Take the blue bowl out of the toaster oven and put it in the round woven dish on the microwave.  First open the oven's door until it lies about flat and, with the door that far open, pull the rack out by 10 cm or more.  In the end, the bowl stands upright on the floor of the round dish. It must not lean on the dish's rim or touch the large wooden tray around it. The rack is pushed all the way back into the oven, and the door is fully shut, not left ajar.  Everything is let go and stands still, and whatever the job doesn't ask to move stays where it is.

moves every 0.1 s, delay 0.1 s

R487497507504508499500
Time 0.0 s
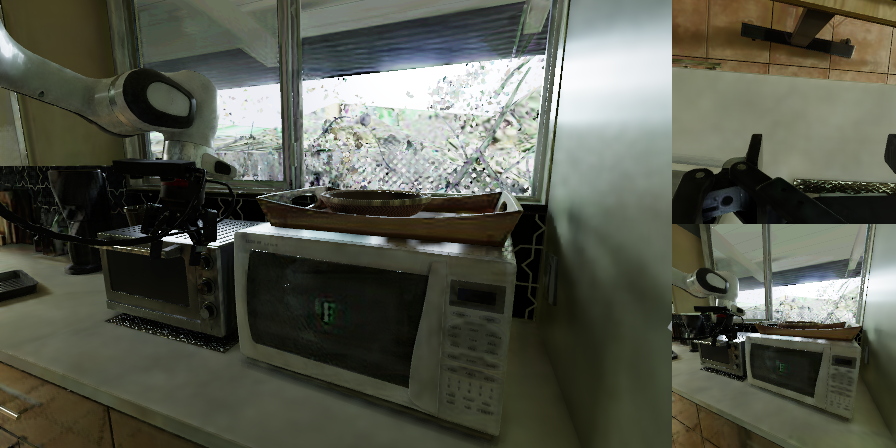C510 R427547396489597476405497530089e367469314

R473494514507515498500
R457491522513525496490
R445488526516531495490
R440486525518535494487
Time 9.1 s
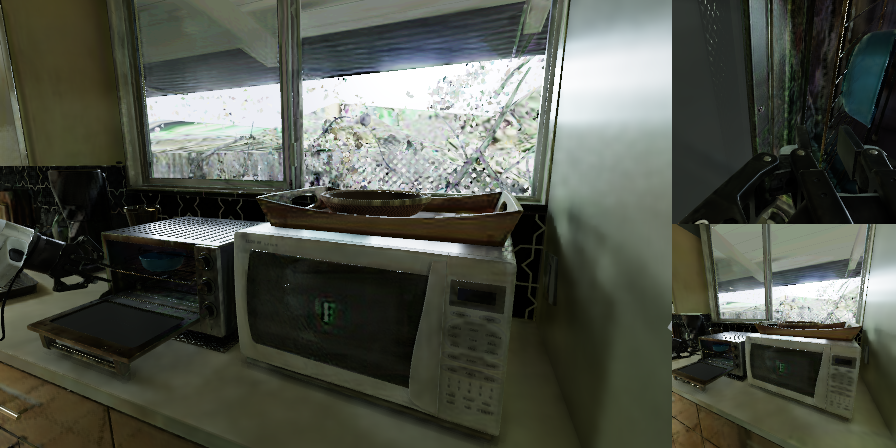C510 R363568445553556564521419554028e295514297

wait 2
R511499503500501499500
R522499506499502498500
R539500511499504497500
R552500517498505497500
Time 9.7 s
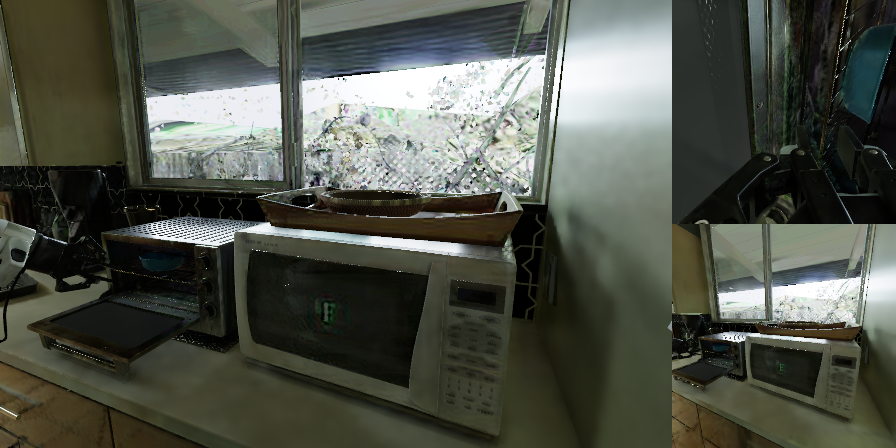C510 R366567445554555563520418554028e295513299

R550506524498505498500
R543512530498504499500
R527517535
R516519537
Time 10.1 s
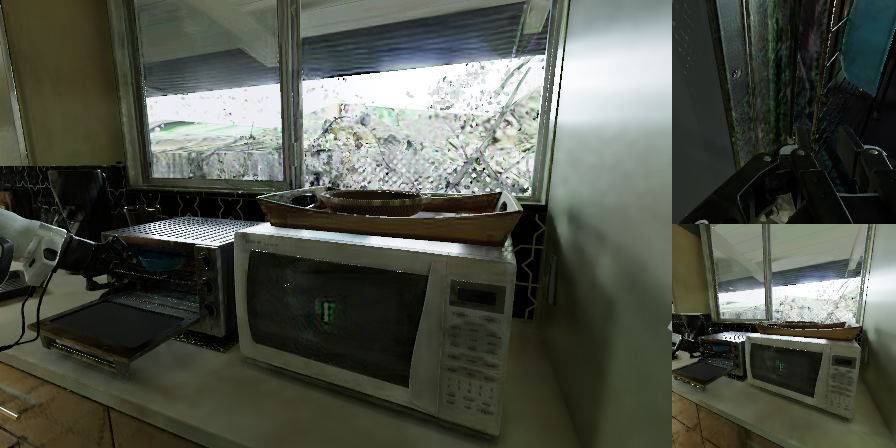C510 R380569449559554560520418554028e295510312

R507515531
R502511524
R499505516
R497502511
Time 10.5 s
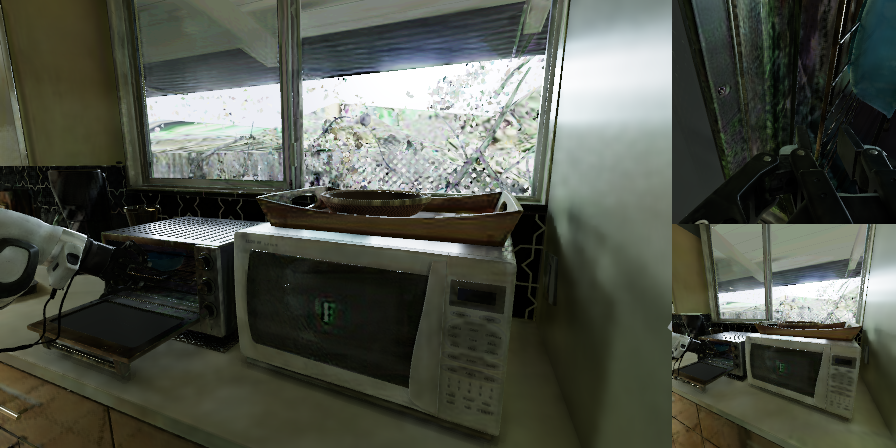C510 R384573456560554559521418554028e297508323

R497501508499499500472
R498501507499499500472
R499501507499499500475
R500501506499500500485
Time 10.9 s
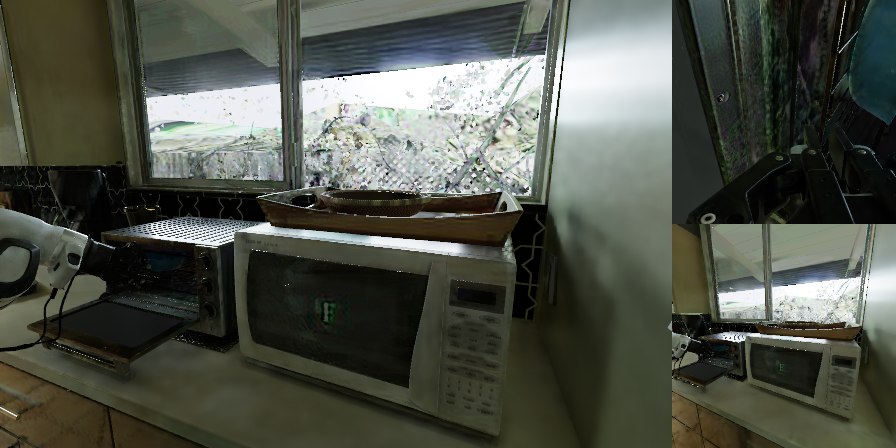C510 R383573457559555559521418554015e297508324

R501500505500500500493
R501500505500500500493
R501500505500500500493
R501500505
R501500505
R501500505
R501500505
R498500497
R494500489
R487500470
R480500451
R473500434
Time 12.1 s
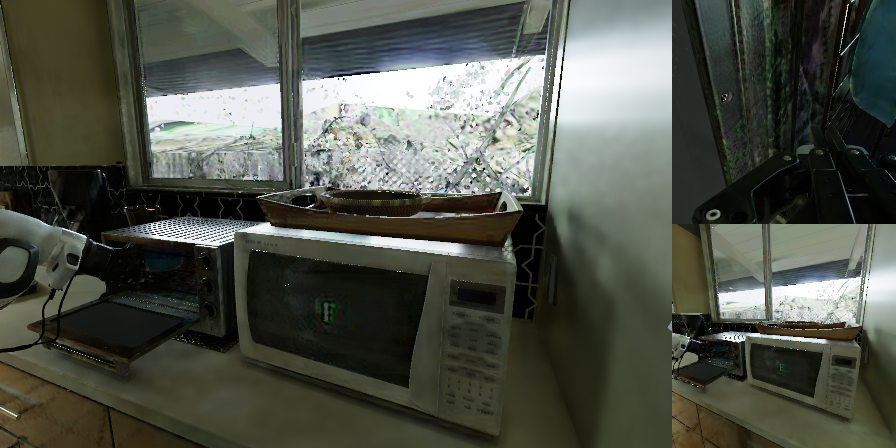C510 R382574455559555560521419554007e297508321

R469500424
R470500427
R473500434e500554398
R480500450e503550419
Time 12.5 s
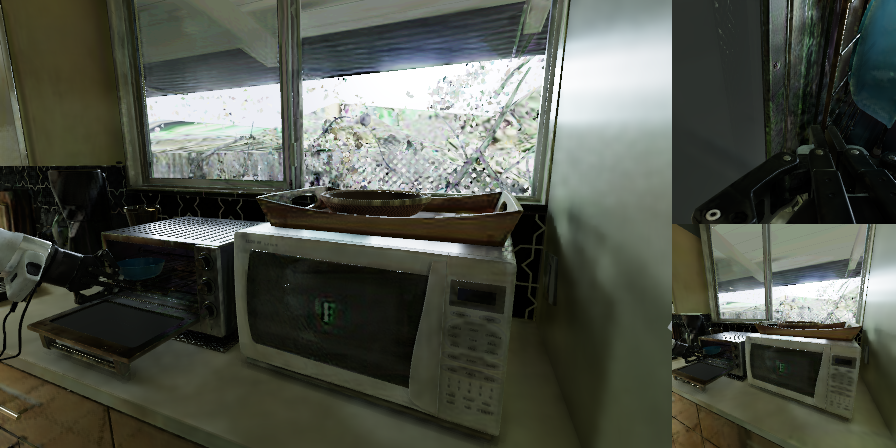C510 R376573440558555560520419555007e296511303

R485500463
R491500476
R494500485
R496500490
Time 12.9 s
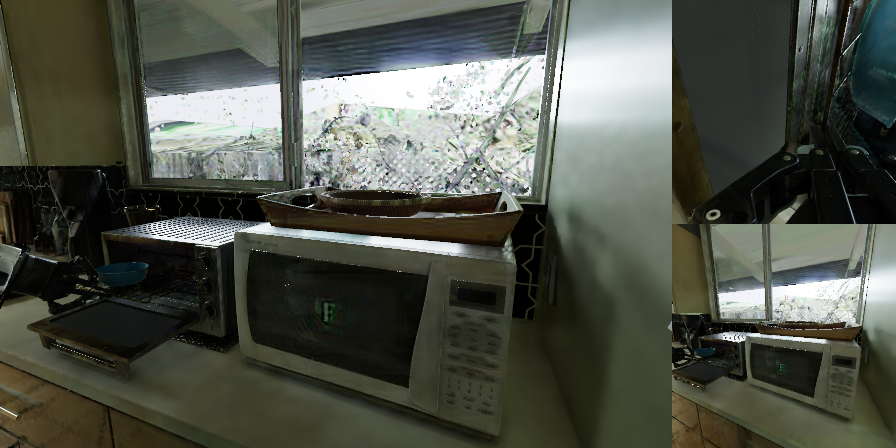C510 R372573429558554560520419555007e297520284

R497500492
R497500492500502501521
R497500492500502501521
R498500493500502501520
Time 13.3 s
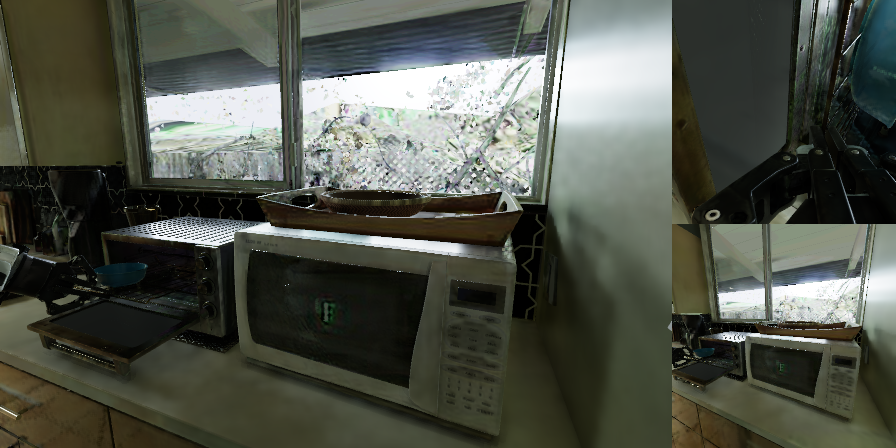C510 R371574428558555560520419555012e297522283

R500497496502502500511
R505495498
R507496499
R506498500
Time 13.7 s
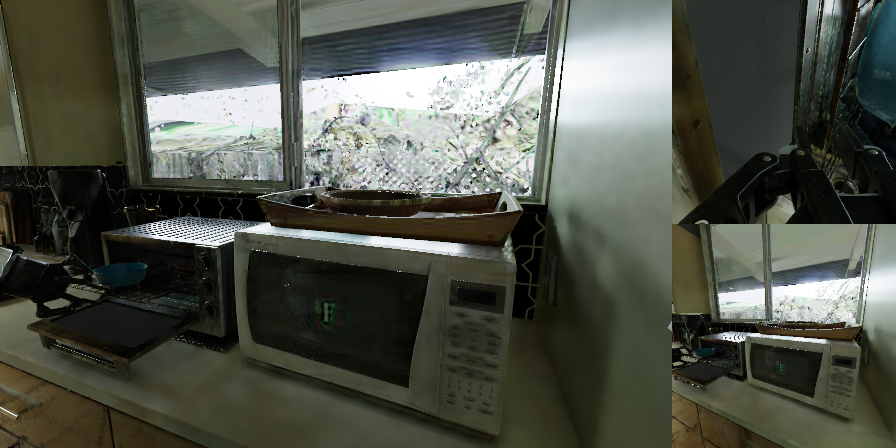C510 R370574426559555559521419555028e298524280

R504500500
R502502501
R501502502
R500501502
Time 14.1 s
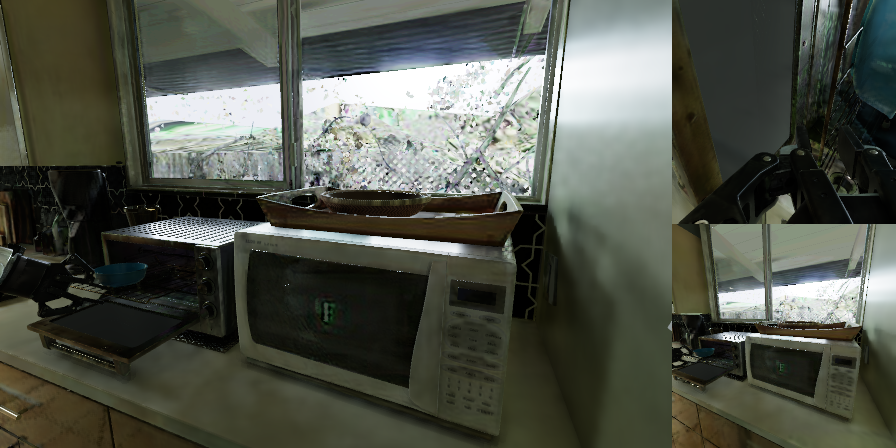C510 R371573426560554559521418554028e297525279

R500501502
R494492491
R489483481499499501500
R482469483493495507500
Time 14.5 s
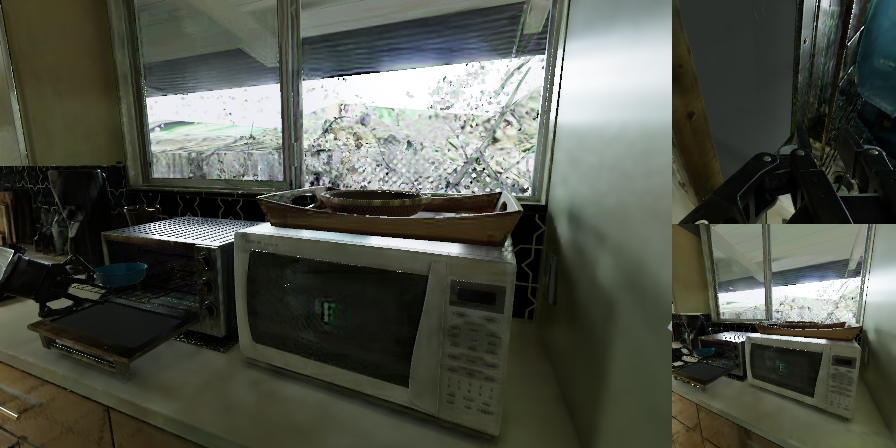C510 R371573426560555559521419554028e298525279

R476456488488490513500e524481473
R477455499481488518500e522454498
R480461509476487522500
R485470519473488523505
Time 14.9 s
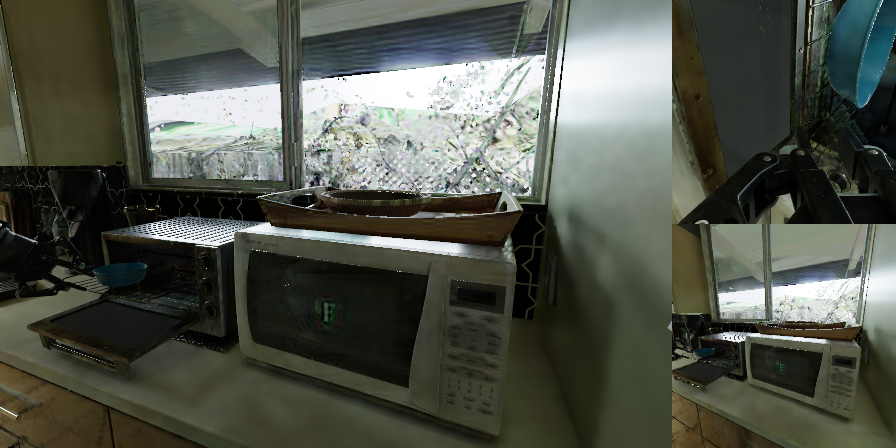C510 R365562422549567556527427563028e303522273

R490478526471489524505
R494483529471491525500
R496486531471492525500
R497488528475492522500
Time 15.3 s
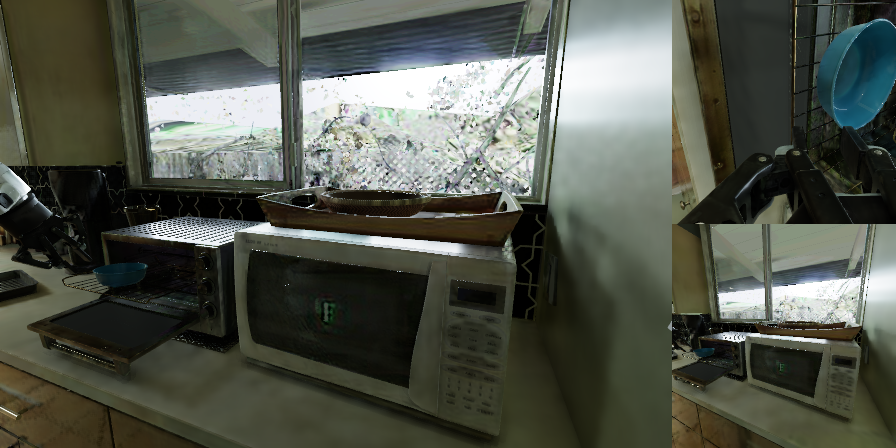C510 R361555425531585543533448579033e306507283

R497489524478493519500
R498492516485494513500
R499495509490495508500
R500497503494496504500
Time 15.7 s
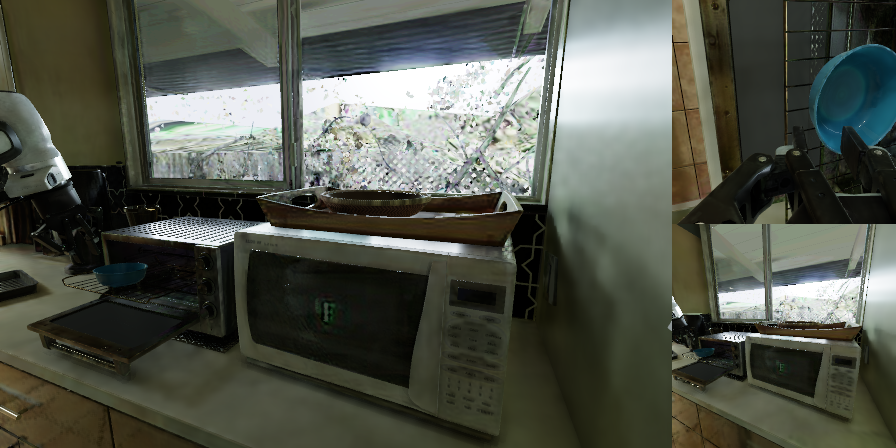C510 R360552433512596525537473589033e314489301

R501498499496497502500
R503498497497497501500
R504498497497497500500
R504498498498498501500
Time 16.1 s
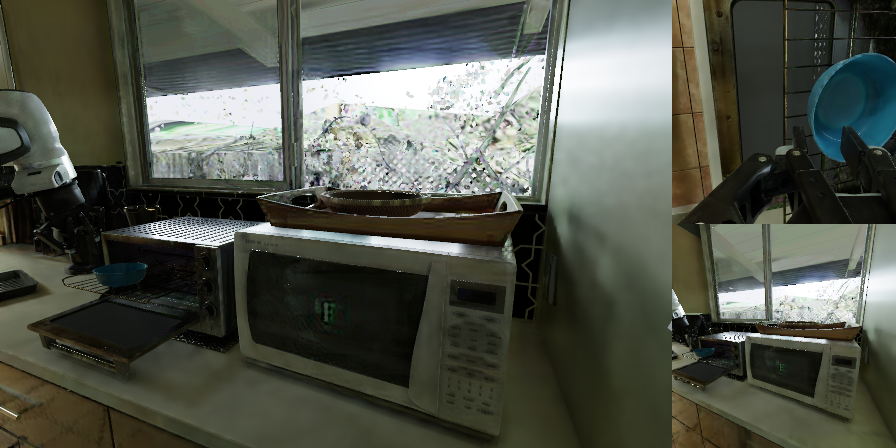C510 R359552434509597523537475590033e317487303

R502498499
hold
hold
hold
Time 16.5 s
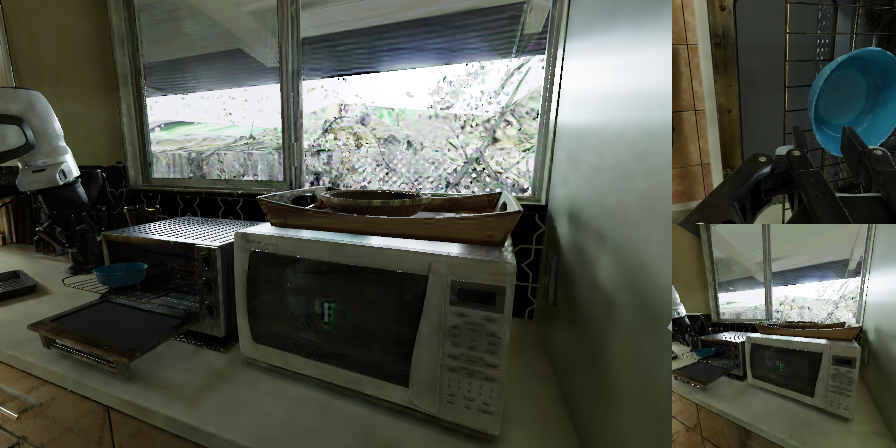C510 R360551433508597521536477591033e318485304

hold
hold
hold
hold
